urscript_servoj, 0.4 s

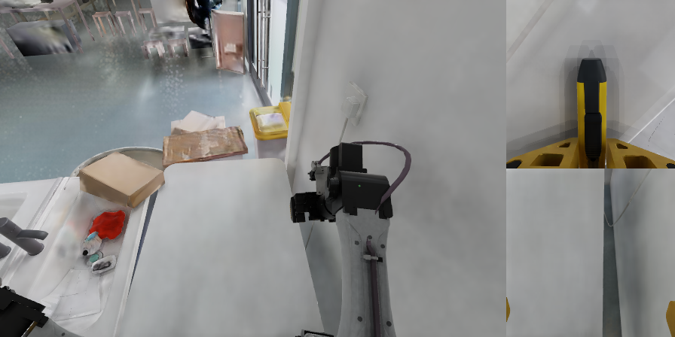R joints -13 76 97 -84 -6 -10, 270 -238 321, 47 0 -88, -1 -100 -1, 94. L joints 70 133 109 -57 5 25, 176 647 44, 14 11 -98, 71 -71 1, 14. Camera -57 -57 815, 70 -4 -71, -7 -100 -1
servoj([-0.2185, 1.3279, 1.6999, -1.4691, -0.0988, -0.1771]) # right
rq_move(0) # right
servoj([1.2277, 2.3167, 1.9006, -1.0030, 0.0939, 0.4362]) # left
rq_move(218) # left

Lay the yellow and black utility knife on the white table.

servoj([1.2530, 1.9556, 1.7345, -1.0796, 0.1613, 0.4905]) # left
rq_move(232) # left
